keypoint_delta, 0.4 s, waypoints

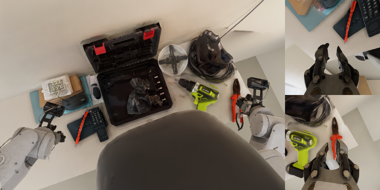R 435 910 209, 5 80 59, 98 6 -17, 24. L -343 875 55, -12 98 17, 96 15 -23, 23. Camera 1007, 0 97 24, 100 0 0

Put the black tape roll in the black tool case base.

R482495500470514474493510491 L500501500496499500505500498
